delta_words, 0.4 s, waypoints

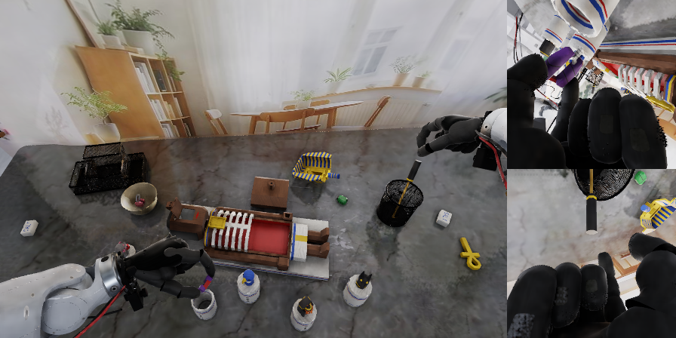R 391 511 505, -71 70 8, -43 -35 -83, 32, tips -17 -130 216, -3 -163 201, -6 -114 116, 1 -118 100, 4 -112 83. L -108 591 224, 79 33 -51, 54 1 84, 29, tips -16 149 195, -7 178 188, -14 134 98, -5 130 90, 3 129 80. Camera 711, -1 75 66, 100 2 0

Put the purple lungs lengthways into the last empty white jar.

R open 3t500500500i500500500m500500500l500500500 L left 9 up 2 near 10 tipnear 3 ccw 1 tipright 5 close 29t500500500i500500500m500500500
